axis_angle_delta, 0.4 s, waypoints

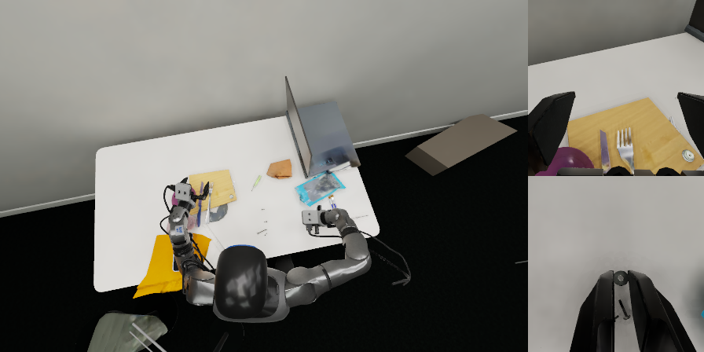R 223 -204 45, 1 58 -81, 100 1 2, 11. L 362 215 167, 92 -23 -32, -23 -97 3, 82. Camera 67 -46 1056, 33 1 -94, -1 -100 -1

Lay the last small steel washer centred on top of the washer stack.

right position: 5.9 16.0 0.7; rotation: 0.25 -0.05 -0.97 19.5; gripper: 0.7
left position: 0.0 0.0 0.0
